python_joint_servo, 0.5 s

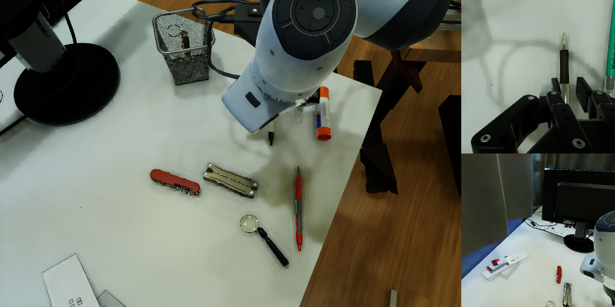R joints 46 47 11 -99 -27 125 -16, 437 -349 29, -40 -1 -91, -1 100 0, 25. Camera 811 -398 544, -46 -4 -89, -8 100 0
arm.servo_j([0.799, 0.829, 0.197, -1.731, -0.472, 2.173, -0.274])
arm.gripper.move(0.025)

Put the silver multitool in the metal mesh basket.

arm.servo_j([0.705, 0.648, 0.249, -1.941, -0.505, 2.434, -0.525])
arm.gripper.move(0.044)
